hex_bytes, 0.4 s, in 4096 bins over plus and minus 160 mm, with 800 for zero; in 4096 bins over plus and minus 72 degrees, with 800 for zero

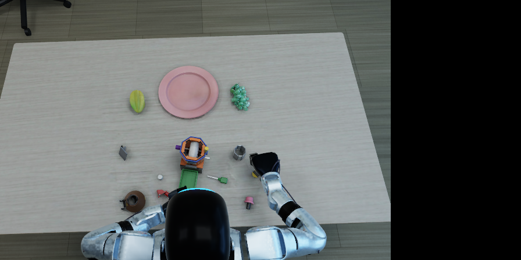R 213 1047 270, -25 96 -12, -39 1 92, 45, tips -52 56 120, -53 109 128, -62 41 42. L -48 1035 181, 15 72 68, 99 -5 -17, 11, tips 5 79 129, 4 93 126, 45 43 58. Camera 1082, -1 92 38, 100 1 0

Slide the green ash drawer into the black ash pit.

7FA7F67FF8008008009288008008008008008008008008007BE80A84180B7F17F8FFF800800800800800800800800800
